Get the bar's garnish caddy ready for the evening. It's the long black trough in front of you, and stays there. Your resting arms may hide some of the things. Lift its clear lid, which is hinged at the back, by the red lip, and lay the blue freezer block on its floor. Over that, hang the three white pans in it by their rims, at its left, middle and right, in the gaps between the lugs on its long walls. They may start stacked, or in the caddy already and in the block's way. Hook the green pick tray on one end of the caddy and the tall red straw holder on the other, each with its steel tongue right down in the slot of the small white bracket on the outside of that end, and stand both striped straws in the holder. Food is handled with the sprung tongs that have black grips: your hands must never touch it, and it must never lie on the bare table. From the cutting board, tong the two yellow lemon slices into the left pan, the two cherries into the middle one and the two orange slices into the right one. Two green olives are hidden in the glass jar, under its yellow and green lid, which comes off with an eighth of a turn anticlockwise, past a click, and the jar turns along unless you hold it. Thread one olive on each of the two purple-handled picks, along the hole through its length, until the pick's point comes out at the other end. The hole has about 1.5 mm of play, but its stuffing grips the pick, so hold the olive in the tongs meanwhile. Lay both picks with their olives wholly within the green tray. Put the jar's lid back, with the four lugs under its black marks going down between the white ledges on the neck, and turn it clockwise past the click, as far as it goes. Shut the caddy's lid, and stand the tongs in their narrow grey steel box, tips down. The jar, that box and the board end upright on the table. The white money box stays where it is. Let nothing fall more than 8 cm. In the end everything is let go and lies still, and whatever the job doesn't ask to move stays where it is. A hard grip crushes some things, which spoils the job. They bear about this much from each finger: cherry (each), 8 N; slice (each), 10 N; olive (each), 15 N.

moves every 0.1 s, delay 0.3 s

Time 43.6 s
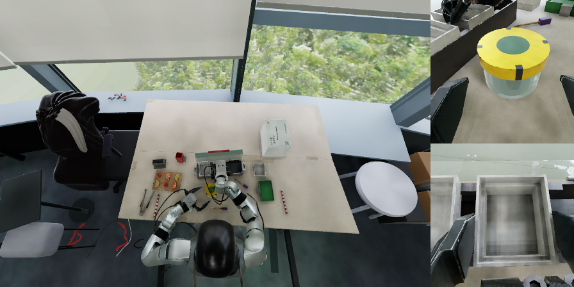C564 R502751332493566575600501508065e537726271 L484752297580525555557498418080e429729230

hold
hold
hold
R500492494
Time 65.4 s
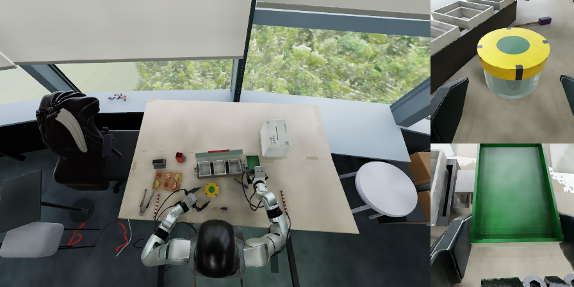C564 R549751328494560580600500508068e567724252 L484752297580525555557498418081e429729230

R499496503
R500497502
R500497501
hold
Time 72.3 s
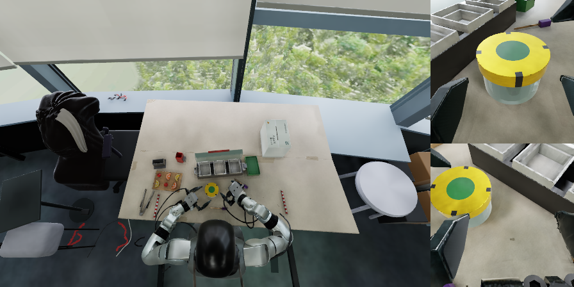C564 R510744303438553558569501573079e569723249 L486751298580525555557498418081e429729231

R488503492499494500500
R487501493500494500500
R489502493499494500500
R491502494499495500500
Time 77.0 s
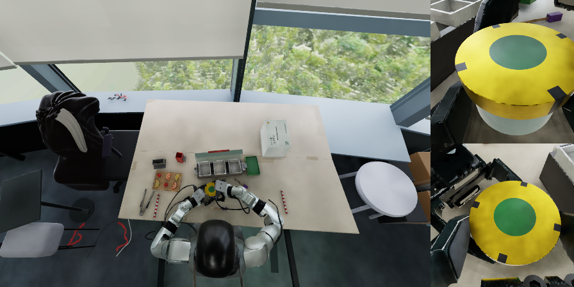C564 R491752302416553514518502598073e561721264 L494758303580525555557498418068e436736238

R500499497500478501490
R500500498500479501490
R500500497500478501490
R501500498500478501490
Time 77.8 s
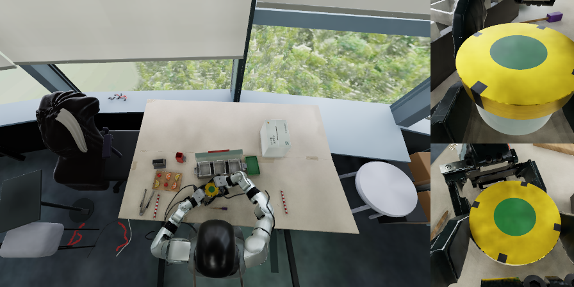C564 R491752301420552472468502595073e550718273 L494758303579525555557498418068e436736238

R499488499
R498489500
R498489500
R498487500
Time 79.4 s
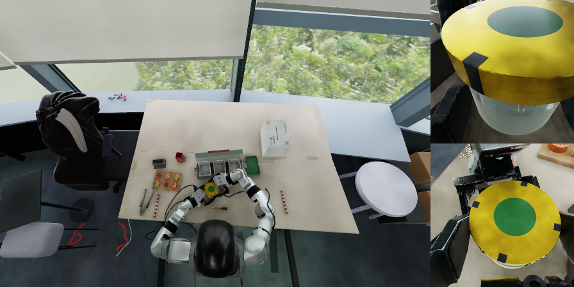C564 R491746300421552468464501593073e551715275 L494758303580525555557499418068e436736238

hold
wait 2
L499500500500500500514
L499500500500500500514
L500501499500500500510
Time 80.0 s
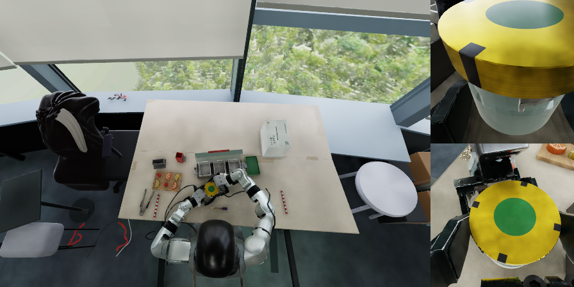C564 R491746301420552469464501593073e551715275 L494758303580525555557499418068e436736238

hold
hold
L500502499
R515499501500504500490 L491495492
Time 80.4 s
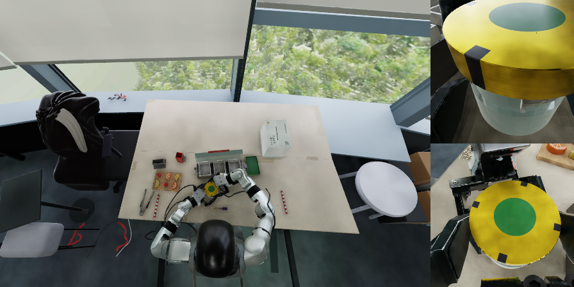C564 R491746301420552468464501593073e551715274 L494758304580525555557499418081e436736238

R530498502500509500490 L482488485
R525499500499508500490 L484486488
R523498498499507501490 L485482490
R528497499500509501490 L481480488
R526498501500508501490 L484484490
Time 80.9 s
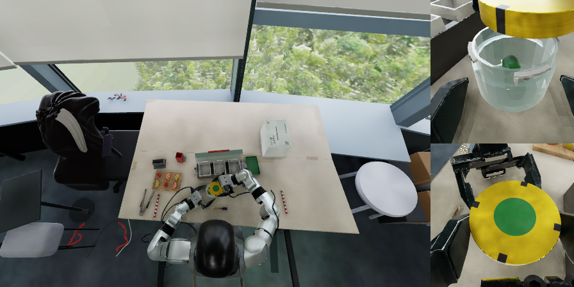C564 R498746301419553474470501595073e556714272 L490757300579527555557499418081e433733235

R522500500500508501490 L485487494506504504500
R525503501500510501490 L483492494509508510500
R526512500500513501490 L477496492512511515500
R518518500500513501490 L475497493512511515500
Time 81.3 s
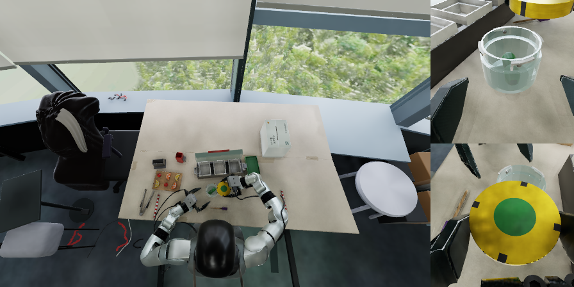C564 R507745301417553482479501598073e564713266 L484752296580526554556499417081e428728230

R510525501501513501490 L475497493513511515500
R507529502501513500490 L474497493512511516500
R504529501501509500490 L474497493513511516477
R502528500501505499490 L474497494513511516477
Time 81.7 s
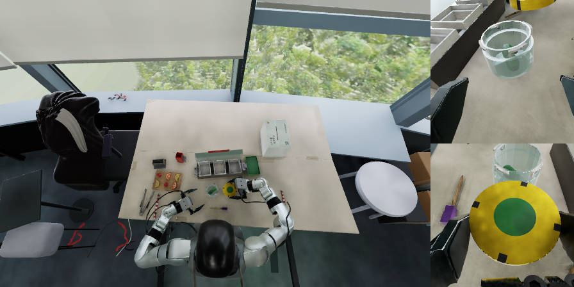C564 R515750300415552494494502600073e568714260 L477750293583532547543518412081e425722230

R503523499 L474497494513511516487
R503518498 L473497493512511517500
R503513498 L473497493512511517500
R502511497 L473497494512511516500
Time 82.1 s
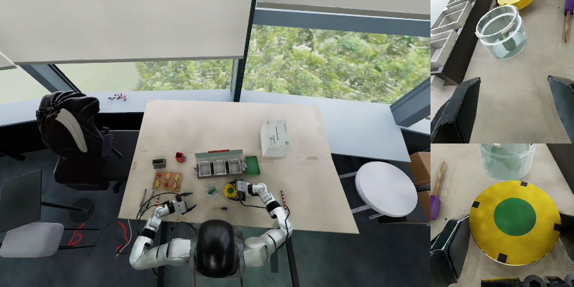C564 R516758301414551503504501600073e568718258 L469749290583540540524538411059e422718229

R502510496 L473497495512511516500
R502509496 L472498494512511516500
R502508496 L472498494511512517500
R502507496 L472498495511512517500
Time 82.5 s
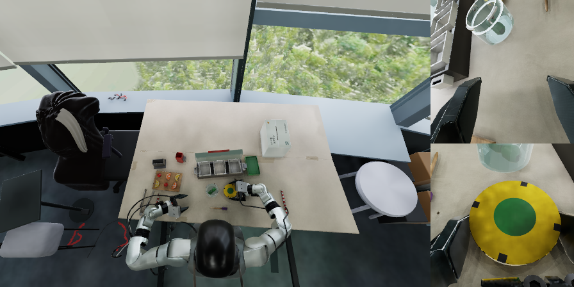C564 R516760302414551504505500600073e567719258 L461748287580550534502554416058e421714229

R501506496498499499514 L472497496510512517500
R501507496498500499510 L472497496511512516500
R501505497499500499507 L472497496510512516500
R501503497 L472498496510512516500
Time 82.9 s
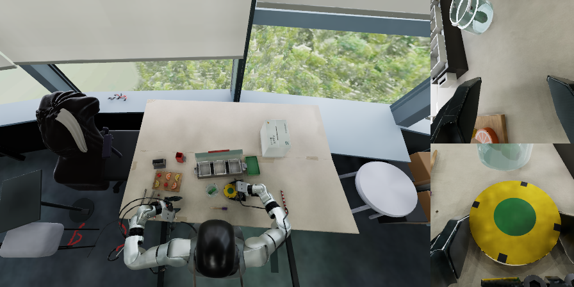C564 R516761302414551505505500600074e567720258 L453748284575560528478563425058e420711230

R500501498 L472498496509512517500
L472498496509512517500
L472497496509512517500
L472497496509512516500
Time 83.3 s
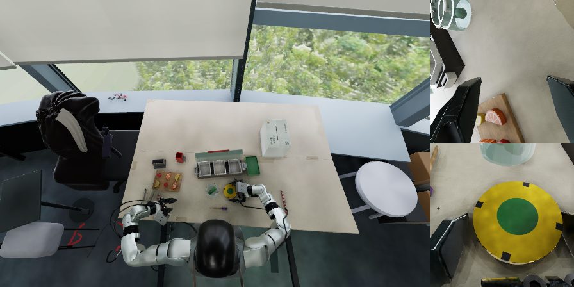C564 R516762301414552504505501600081e567720257 L445748283567570524454565440058e419710233

R504492500 L473497496508510518500
R504492500 L480498497506507511500
R505485500 L480498497506508511500
R505479501 L475499498508511513500e497470499
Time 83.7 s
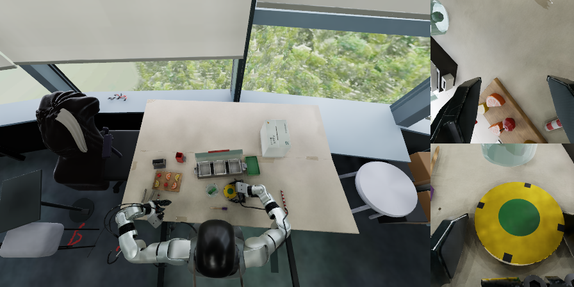C564 R516762300415552503505501600081e567720257 L437747281557579522433560457058e419709236

R507474501 L467502497509513518500
R502476494 L467501500511512518500
R498478487500500503500 L467500502511512518500
R494486474500500505500e513495479 L468502502510511518500e500483490
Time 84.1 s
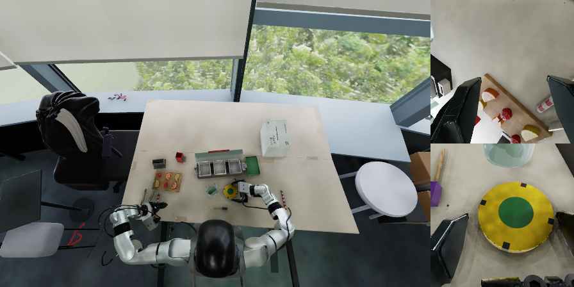C564 R519758300416554504505501600081e570717256 L431747279549584522421553470058e418702235

R493492466500500505500e513496474 L469500505510512518500e501482491
R494493474501500504500 L479497510510509512500
R494493475503499503460 L478497510511509512500
R494495473502499504460 L477500507510509513500
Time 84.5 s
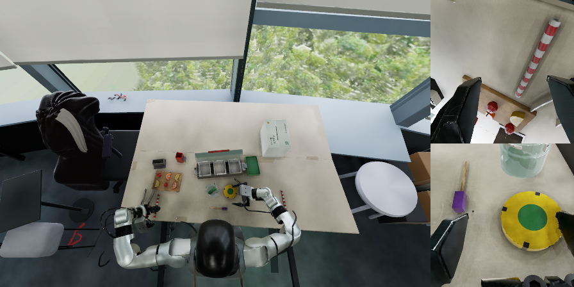C564 R519753293414552502505503600081e574713251 L421750277535591523409539487058e418699232

R495497475501499503469 L479499506509508512500
R495501484502499503488 L479498511510508512500
R497506489 L478499510510508512500
R498510491 L478499508509507512500
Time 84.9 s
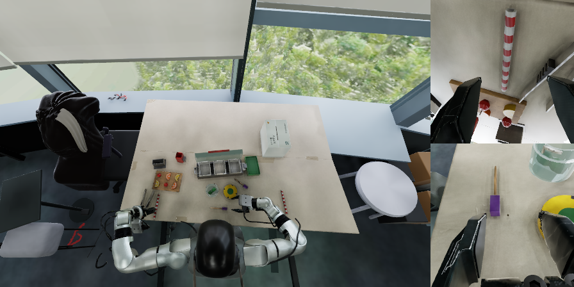C564 R518752282413549502504503600044e577711244 L414751278526593527404526501058e418695230

R498507494 L483497508507504508500
R499504497 L484496508507503507500
R500502499 L484498506506503507500
R500502499 L483499503505502507500
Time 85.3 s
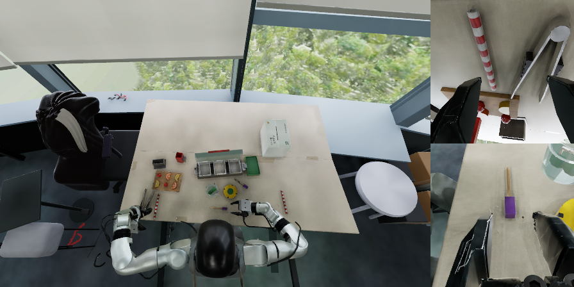C564 R517754278412547503503501600037e577711241 L410752279518593532402515513058e419691229

R500502499 L484498505505502507500
L484499503504502507500
L484500502504502507500
L485499501504501506500
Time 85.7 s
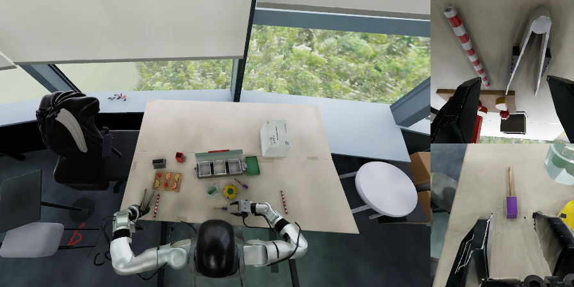C564 R516754278412547503503501600037e577711241 L407753280515592536402508519058e419690229

L488498501503500504500
L490497501502499503500e501494504
L491498500e501495504
L493495504502498501500
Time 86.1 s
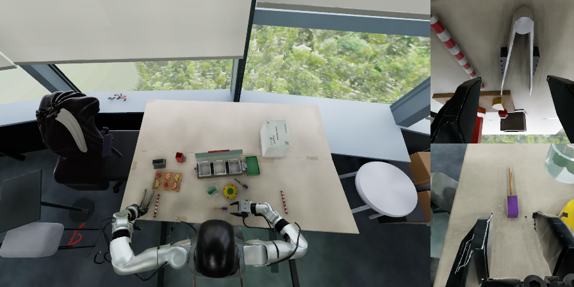C564 R516754278412547503504501600037e577711241 L404753281512591539403503523058e419689230

L493493507504498501500
L492496502502498502500
L494498500
L496499500
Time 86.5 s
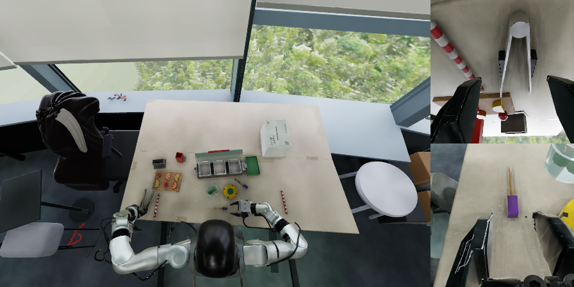C564 R516754278412547503504501600037e577711241 L404753280511592539403502524058e419688231

L497499500
hold
hold
hold
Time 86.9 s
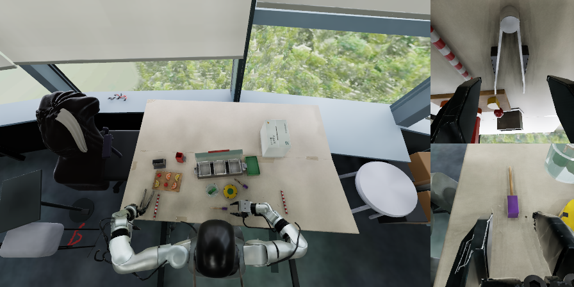C564 R516754278412547503504501600037e577711241 L402753281509591540403500523058e419688231

hold
L503507505500499500500
L506514510500498500500
L506519510
L503519508
L500516504
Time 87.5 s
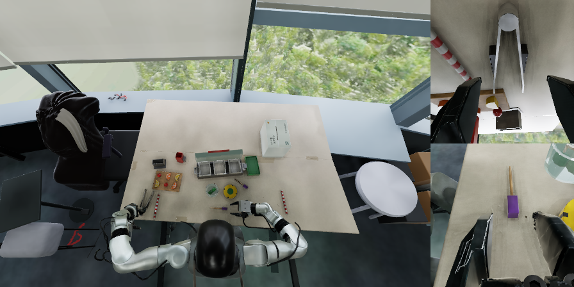C564 R516754278412547503504501600037e577711241 L403753282509591540402500522058e419688232

L499513503
L498509501
L498507500
L498504499
